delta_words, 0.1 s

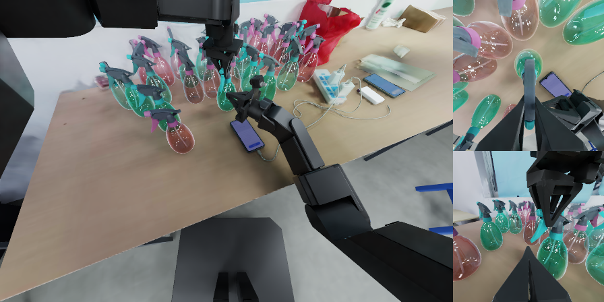R 7 318 401, -81 -4 59, 59 0 81, 0. L -10 279 466, 1 100 2, 94 0 -35, 12. Base. Camera 452, 0 86 50, 100 0 0

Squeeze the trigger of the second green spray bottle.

R right 15 up 2 near 7 tipaway 0 L left 7 up 4 near 7 tipnear 1 cw 5 close 12 B500500500
